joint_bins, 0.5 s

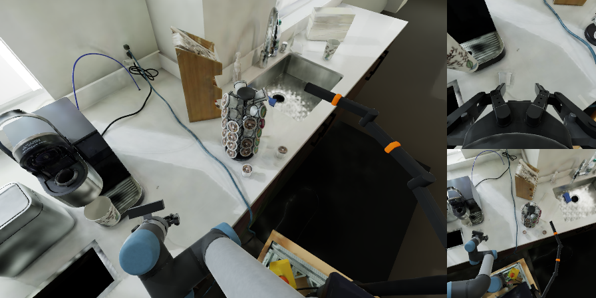R joints -198 -88 145 -175 -100 17, 442 -44 107, 40 -30 -87, -60 -80 0, 68. Camera 151 1 817, 33 -47 -82, -81 -58 0

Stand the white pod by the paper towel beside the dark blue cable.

99 79 136 166 142 102 205
